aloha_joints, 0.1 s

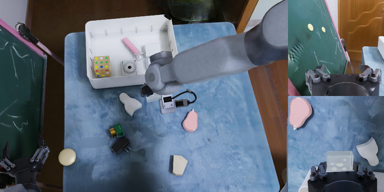R joints -130 -63 61 96 -13 3 -39, 535 -217 55, 31 -7 -95, 21 98 0, 64. L joints 77 -74 -30 -115 -14 25 -1, 535 219 132, 94 -13 -30, -14 -99 0, 90. Camera 127 22 1016, 39 -19 -90, -44 -90 0
[1.340, -1.292, -0.515, -2.008, -0.253, 0.444, -0.023, 1.00, -2.274, -1.092, 1.063, 1.679, -0.233, 0.050, -0.676, 0.72]

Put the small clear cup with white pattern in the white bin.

[1.340, -1.292, -0.515, -2.008, -0.253, 0.444, -0.023, 1.00, -2.273, -1.091, 1.065, 1.681, -0.228, 0.053, -0.676, 0.26]
